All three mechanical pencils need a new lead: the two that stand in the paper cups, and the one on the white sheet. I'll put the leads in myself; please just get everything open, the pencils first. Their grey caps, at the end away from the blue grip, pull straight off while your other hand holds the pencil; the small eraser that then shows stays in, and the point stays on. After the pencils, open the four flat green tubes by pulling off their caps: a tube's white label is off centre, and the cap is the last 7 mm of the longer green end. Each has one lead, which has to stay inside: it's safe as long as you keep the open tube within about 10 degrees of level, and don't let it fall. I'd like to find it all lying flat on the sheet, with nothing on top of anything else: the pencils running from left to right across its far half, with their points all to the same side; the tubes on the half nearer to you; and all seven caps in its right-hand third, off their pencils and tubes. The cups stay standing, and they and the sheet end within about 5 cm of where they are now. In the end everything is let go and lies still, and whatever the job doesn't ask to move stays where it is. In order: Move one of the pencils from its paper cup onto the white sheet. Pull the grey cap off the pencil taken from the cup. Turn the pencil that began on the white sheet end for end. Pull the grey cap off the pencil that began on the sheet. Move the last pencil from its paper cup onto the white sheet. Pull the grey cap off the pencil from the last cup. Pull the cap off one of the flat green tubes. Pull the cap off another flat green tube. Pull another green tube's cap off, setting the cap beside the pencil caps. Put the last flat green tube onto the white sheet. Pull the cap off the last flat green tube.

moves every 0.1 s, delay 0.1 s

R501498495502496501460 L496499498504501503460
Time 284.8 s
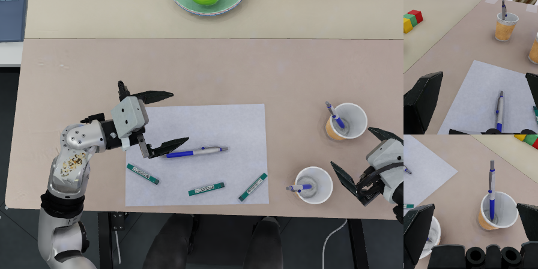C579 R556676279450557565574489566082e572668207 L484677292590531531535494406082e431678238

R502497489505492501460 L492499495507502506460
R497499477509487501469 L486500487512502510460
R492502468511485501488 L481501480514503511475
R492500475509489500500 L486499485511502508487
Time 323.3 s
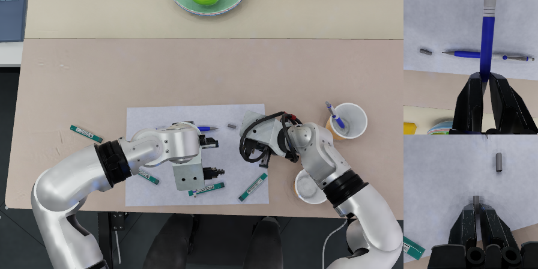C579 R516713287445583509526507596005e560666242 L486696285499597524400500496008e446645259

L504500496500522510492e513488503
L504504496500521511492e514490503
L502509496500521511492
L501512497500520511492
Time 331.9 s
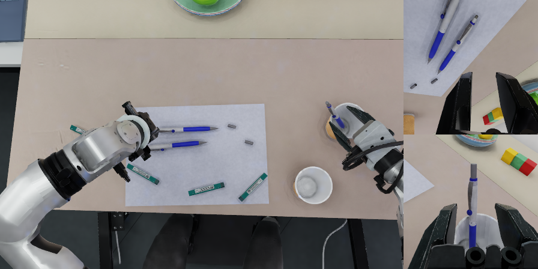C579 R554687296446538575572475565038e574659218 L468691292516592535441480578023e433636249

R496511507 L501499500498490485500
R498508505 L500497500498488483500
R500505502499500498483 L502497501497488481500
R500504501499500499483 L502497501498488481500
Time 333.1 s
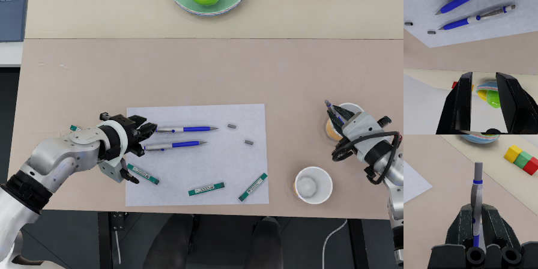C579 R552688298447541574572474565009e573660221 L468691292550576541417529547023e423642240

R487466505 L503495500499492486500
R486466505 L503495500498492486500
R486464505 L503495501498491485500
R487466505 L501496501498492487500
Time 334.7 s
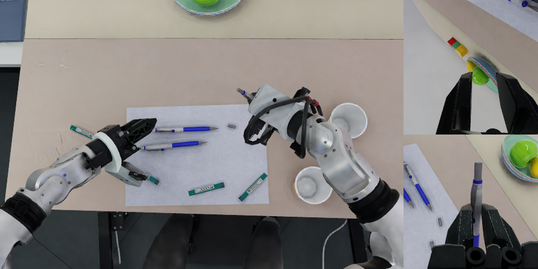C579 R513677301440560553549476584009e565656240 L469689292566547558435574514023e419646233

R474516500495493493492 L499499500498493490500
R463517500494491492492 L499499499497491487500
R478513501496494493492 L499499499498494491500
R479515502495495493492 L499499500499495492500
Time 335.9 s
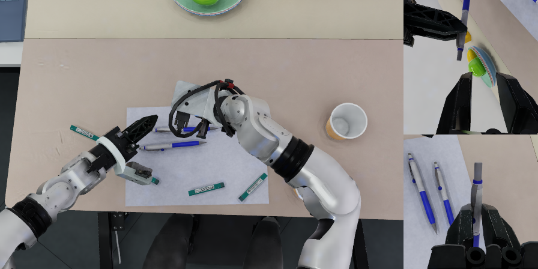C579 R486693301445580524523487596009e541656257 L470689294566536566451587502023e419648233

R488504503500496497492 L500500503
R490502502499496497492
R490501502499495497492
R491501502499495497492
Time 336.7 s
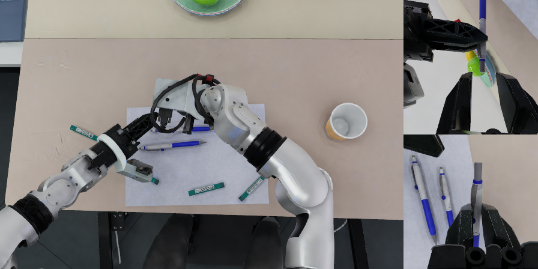C579 R480696302449584515515491599009e531655259 L470689295566536566451587502023e419648234

R497497502
R496497501
R497497500
R497496500
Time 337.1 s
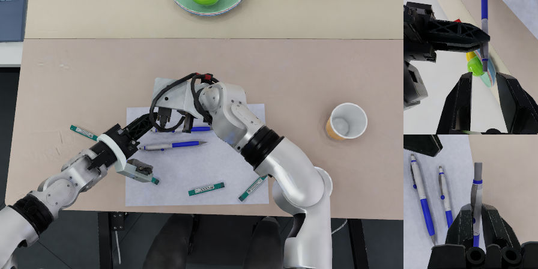C579 R480697302449585514514491599009e530655259 L470689295566536566451587502023e419648234

R497497500
hold
hold
hold
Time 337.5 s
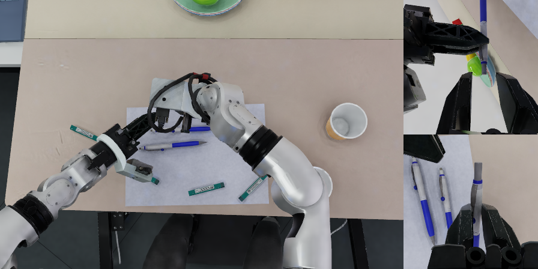C579 R479696302449585515512490599009e530655259 L470689295566536566451587502023e419648234

hold
L503503507
L506505514
L507506517
L506506516499499501500
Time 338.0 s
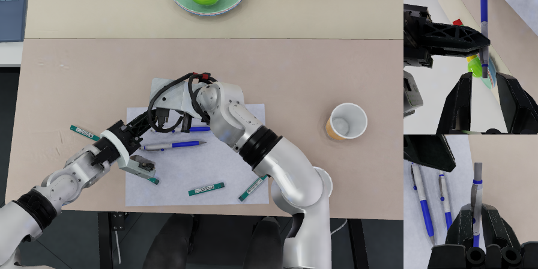C579 R479696302449585515512490599009e529654259 L472690297566535566451587502023e420650236

L504504512
L504502509
L502501505
L502500502
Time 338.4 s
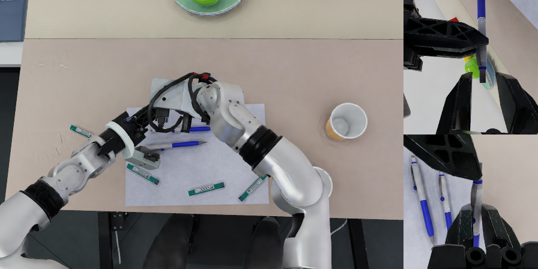C579 R479696302449585515512490599009e529654259 L473692301565537566450587500023e422651239

L502499501
L502499500
L502499500
L502499500500501499483
L502499501500501499483
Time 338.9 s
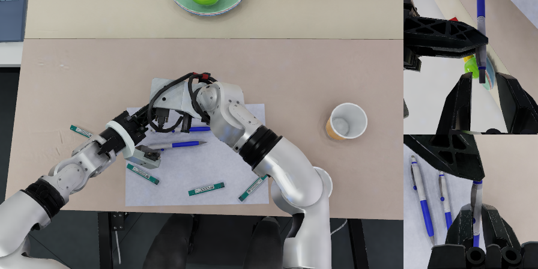C579 R479696302449585515512490599009e529654259 L473692301565537566450587500019e422652240

L501499501500500499492
hold
hold
hold
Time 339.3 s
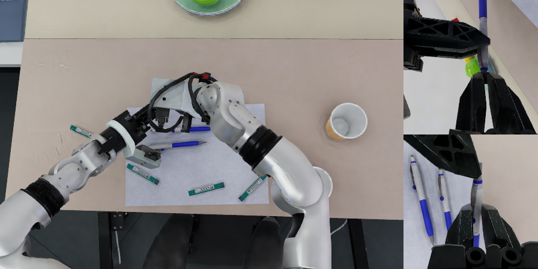C579 R479696302450585515513490599009e529654259 L474692301566536566451587500005e422652240

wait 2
R500500499500500500520
R500500499500500500520
R500500499500500500516
R502501501 L502500498
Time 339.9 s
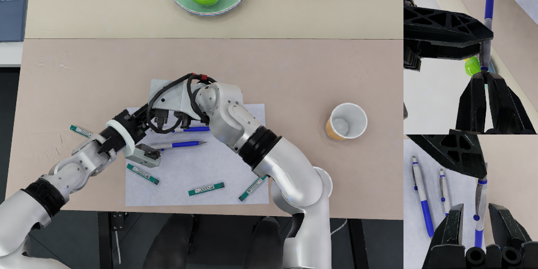C579 R479696302450585515512490599027e529654259 L473692302565536567451587500005e422652240

L502500498
hold
hold
R503502500499501501500
R506504500499500502500
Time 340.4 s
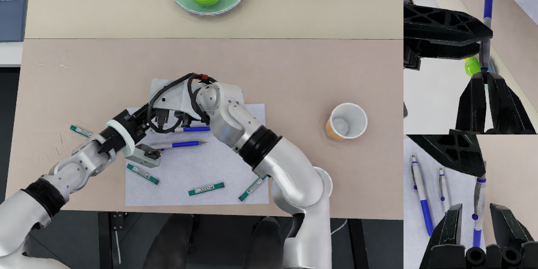C579 R479696302450585515512490599027e530655259 L473692302565536567451587500005e422652240

R516513499500499507500
R521518498501498511500
R516514498501498510500
R509508497502497509500
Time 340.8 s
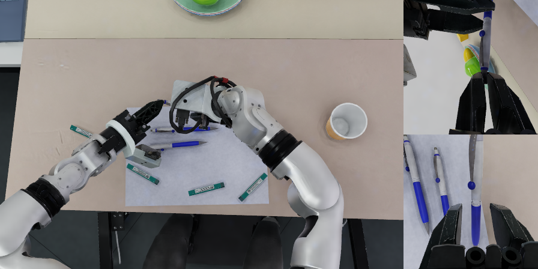C579 R488702302443581515514492599027e538660257 L473692302565536567451587500005e422652240

R508508497501497509500
R512509499501498508500
R508507499501498507500
R508506499501498506500
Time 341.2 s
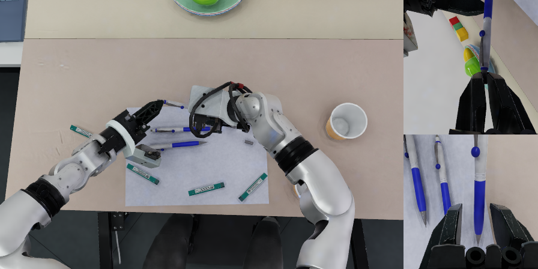C579 R491705301436576515513492599027e542663255 L473692302565536567451587500005e422652240

R507505499501499505500
R504502500501499503500
R503502500500499502500
R504504499500499503500
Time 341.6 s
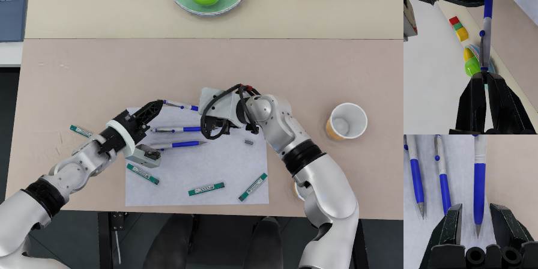C579 R494707301433573515513491599027e544665254 L473692302565536567451587500005e422652240

R505506498500499503500
R505505498500499503500
R503503500500499502493
R501501500500500502493
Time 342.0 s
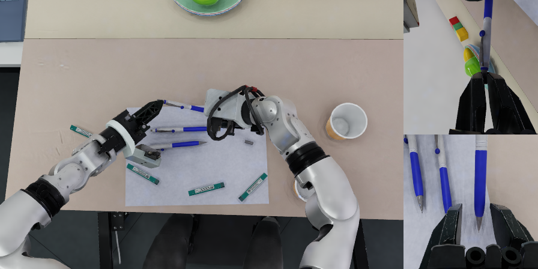C579 R495708301431571514512492599027e545666253 L473692302565536567451587500005e422652240

hold
R499500498
R499501498
R499501498
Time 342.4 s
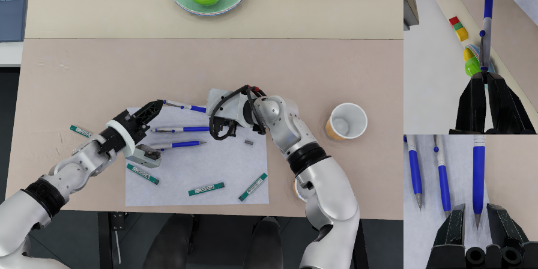C579 R496708301431571514512492599021e545667253 L473692302565536567451587500005e422652240

R499501499500499500479
R499500499500499500479
R500500500500500500490
R500500500500500500492
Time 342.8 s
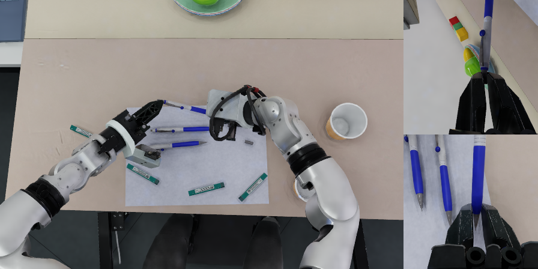C579 R495708301430570514512492599009e545667253 L473692302565537567451587500005e422652240

R500500500500500500492
R500500500500500500492
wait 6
R502496501500500500509
R505492502
R504493502 L498499500
R502495502 L496498501
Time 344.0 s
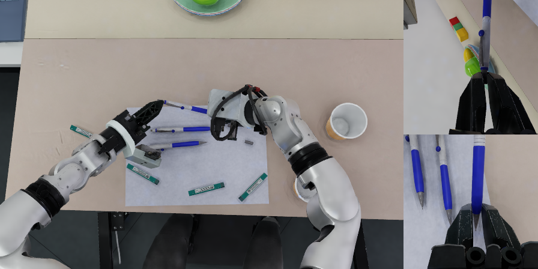C579 R496708301431571514512492599009e545667253 L473692302565537566451587500005e422652240

R500497502 L493497501
R500498502 L492495501
R501498502 L492495502
R501498502 L493494502
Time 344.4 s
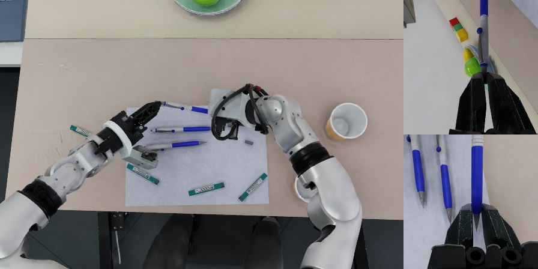C579 R497707301431571514512492599009e546666253 L471691301565537566451587500005e422651239

R500498501 L494494502
R500498501 L492494502
L494495502
L497496501
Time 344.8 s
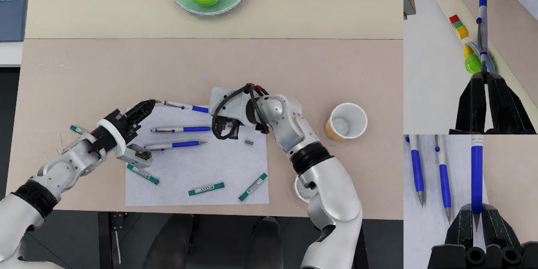C579 R497707301431571514512492599009e546666253 L469690301565537566451587500005e421650238

L499497501
L499498501
L500498501
L500498501
L499498501
hold
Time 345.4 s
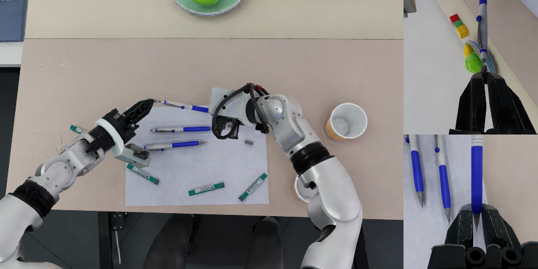C579 R497707301431570514512492599009e546666253 L469689302566537566451587500005e421650238

hold
hold
hold
R499500500500499495490 L497496500
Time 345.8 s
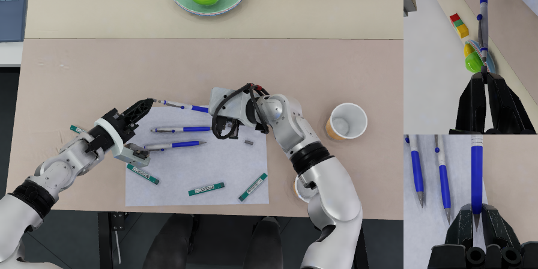C579 R497707301430570514512492599009e545666253 L469689302566537566451587500005e421649238

R499500500499497490491 L494492501
R498503499499496484492 L490492501
R497508497498495480492 L488494501
R499511498497496478492 L491498500
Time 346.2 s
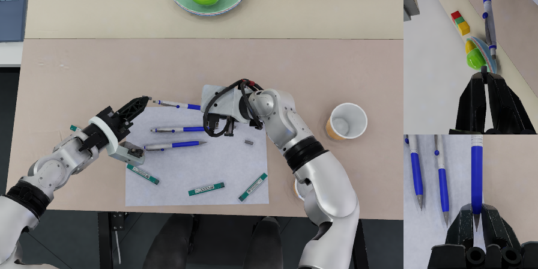C579 R495705302440579512507490599009e541662255 L466687302565536566451587500005e421648237

R499511499497495478492 L496499500
R503512500497496478492
R505513500498496478492
R507512500499497479492
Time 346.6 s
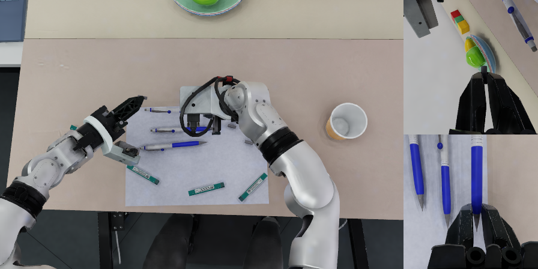C579 R492707302459591505498493600009e532659258 L465686302566536566451587500005e420648236

R508510501499498481492
R509512501499499487492
R509516501500500493492
R508515501501500496492 L502501498495500500500
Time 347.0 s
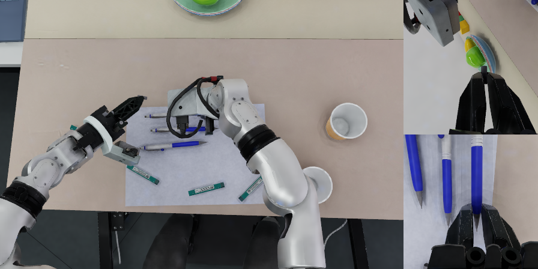C579 R492710301471596503494495600009e525658259 L465686302566536566451587500005e420648237

R506514500 L505501495489500499500
R505509500500499497514 L513506491482499498500
R505506500500499497512 L521513487478499497500
R506496499500500497509 L528517485477499496500
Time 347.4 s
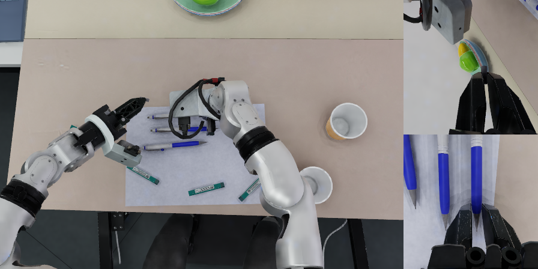C579 R492712302472596504494494600019e525659259 L467687301564547561452586485005e421647238

R506487499 L533519483476500495500
R517479500500501499500 L530520485477499496500
R525477501500501500500 L528520486477499497500
R523483500 L520515490483499498500
